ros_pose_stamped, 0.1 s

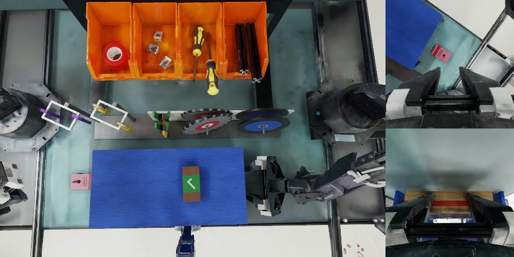R -203 -165 21, 1 65 -76, -100 0 -1, 60. L -212 328 238, -22 -14 -97, -56 83 0, 32. Camera -147 -6 682, 16 -2 -99, -2 -100 2
right_pose: {position: {x: -0.2025, y: -0.1651, z: 0.0209}, orientation: {x: -0.663, y: 0.662, z: 0.243, w: 0.251}}
right_gripper: {position: 0.0595}
left_pose: {position: {x: -0.2119, y: 0.3280, z: 0.2380}, orientation: {x: 0.289, y: -0.948, z: 0.038, w: 0.126}}
left_gripper: {position: 0.0324}

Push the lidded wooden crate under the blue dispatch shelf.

right_pose: {position: {x: -0.2013, y: -0.1527, z: 0.0258}, orientation: {x: -0.655, y: 0.665, z: 0.253, w: 0.253}}
right_gripper: {position: 0.0599}
left_pose: {position: {x: -0.2117, y: 0.3282, z: 0.2380}, orientation: {x: 0.290, y: -0.948, z: 0.038, w: 0.126}}
left_gripper: {position: 0.0338}
